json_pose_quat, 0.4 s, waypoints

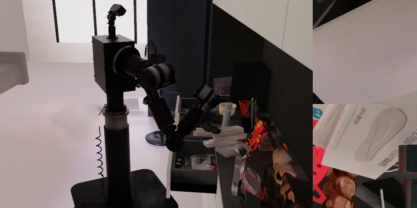R 431 -431 98, 73 -49 -48, -55 -83 1, 48, tips -104 -52 140, -138 -145 126, -82 -127 133, -59 -146 125. L 484 415 -83, 91 29 -30, 29 -96 -4, 114, tips -112 41 144, -161 174 130, -135 196 130, -109 215 121. Base. Camera -486 -1760 821, 36 87 -34, 92 -39 0
{"right": {"position": [0.431, -0.431, 0.098], "rotation": [0.150, 0.823, -0.247, 0.489], "gripper": 0.048, "thumb": [-0.104, -0.052, 0.140], "index": [-0.138, -0.145, 0.126], "middle": [-0.082, -0.127, 0.133], "ring": [-0.059, -0.146, 0.125]}, "left": {"position": [0.484, 0.415, -0.083], "rotation": [0.102, -0.799, -0.107, -0.583], "gripper": 0.114, "thumb": [-0.112, 0.041, 0.144], "index": [-0.161, 0.174, 0.130], "middle": [-0.135, 0.196, 0.130], "ring": [-0.109, 0.215, 0.121]}, "base": [0.000, 0.000, 0.000]}

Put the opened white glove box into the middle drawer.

{"right": {"position": [0.408, -0.422, 0.132], "rotation": [0.101, 0.831, -0.272, 0.475], "gripper": 0.046, "middle": [-0.081, -0.126, 0.132]}, "left": {"rotation": [0.102, -0.799, -0.107, -0.582], "ring": [-0.109, 0.215, 0.122]}}
